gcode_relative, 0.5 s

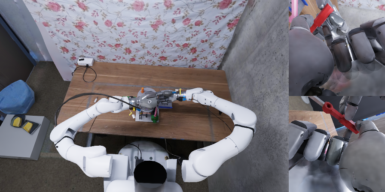R 470 -29 328, -50 84 22, -30 -40 87, 12, tips -54 -153 226, -53 -173 228, -21 -142 134, -1 -145 130, 17 -145 120. L 441 -33 322, 76 -17 -62, 15 -89 43, 23, tips -76 150 215, -75 183 215, -35 150 115, -15 151 116, 7 157 113. Camera -93 26 1264, 51 0 -86, 5 -100 2

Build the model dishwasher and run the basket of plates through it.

T1 G91 G1 X0.0 Y0.0 Z0.0 A0.0 B0.0 C0.0 S0.0
T2 G91 G1 X9.7 Y-2.3 Z-7.7 A0.0 B0.0 C0.0 S25.4
